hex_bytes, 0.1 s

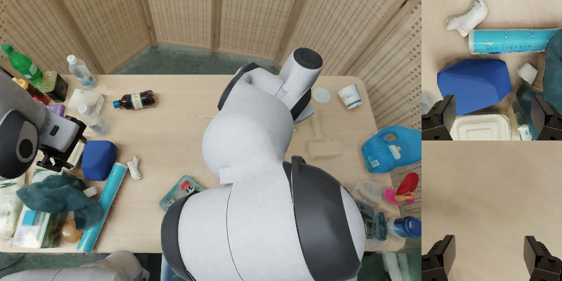R 214 775 380, -1 100 2, -86 0 -50, 58. L -368 639 213, -1 100 -1, -31 -1 -95, 63. Camera 884, 0 93 36, 100 0 0

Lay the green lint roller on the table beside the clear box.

7C67148128017FE83C51D800800800800800800411
